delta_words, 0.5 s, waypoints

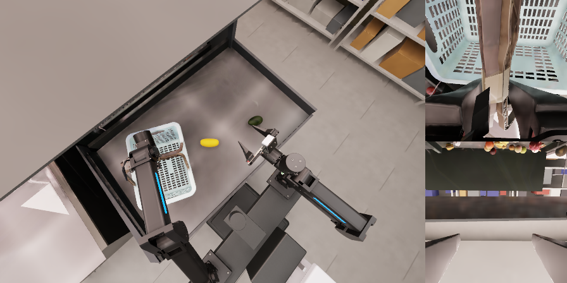R 137 612 170, -74 7 67, -67 1 -74, 84. L -280 743 87, -34 94 1, 29 12 -95, 27. Camera 1079, 0 97 23, 100 0 0

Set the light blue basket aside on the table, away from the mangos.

L left 23 up 12 near 88 ccw 24 close 27
